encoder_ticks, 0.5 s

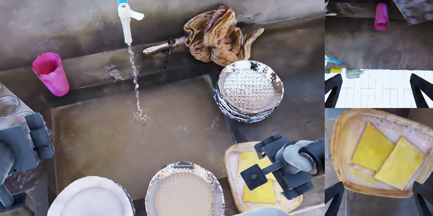R joints -93 105 -122 -144 -20 22 -55, 162 -241 231, 1 1 -100, 98 18 2, 89. L joints 44 73 122 -139 18 -68 -82, 275 258 495, 79 0 -62, -3 100 -3, 89. Camera 22 70 906, 49 -12 -86, -24 -97 0
986,3246,656,408,1821,2302,1422,89,2545,2877,3440,472,2252,1279,1120,89

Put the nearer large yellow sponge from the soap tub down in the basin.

977,3231,649,462,1704,2078,1410,89,2545,2877,3440,472,2252,1279,1120,90
